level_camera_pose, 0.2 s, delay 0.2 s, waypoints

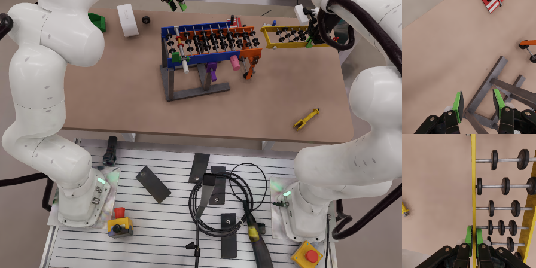R 407 851 735, -17 99 -2, -20 -1 98, 5. L -76 839 892, 41 89 -20, 75 -46 -48, 46. Camera 1010, 1 92 40, 100 -1 0
R602713434483599498480499598005 L481710473541589480575454452046

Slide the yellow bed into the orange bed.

R600715434491600498479500598000 L459723485518598489550481416046
